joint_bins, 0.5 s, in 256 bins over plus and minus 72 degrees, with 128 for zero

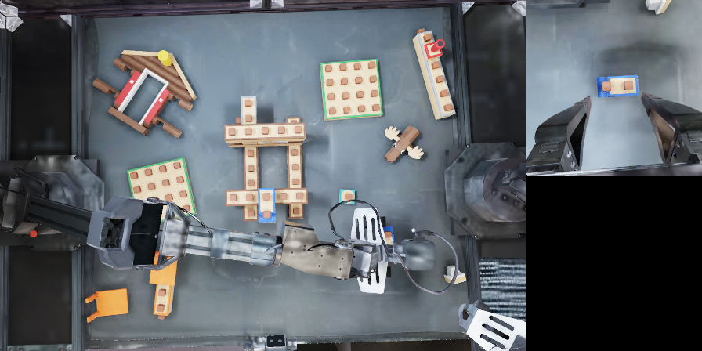R joints 60 -19 28 0 80 1, -218 -344 189, -1 0 -100, -50 -86 1, 57. L joints -9 54 -48 7 50 -15, -99 -216 68, 1 -56 -83, -100 -3 1, 63. Camera -8 15 856, 7 1 -100, -3 -100 -1

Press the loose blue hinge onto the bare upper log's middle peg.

128 128 128 128 128 128 228 128 128 128 128 128 128 252
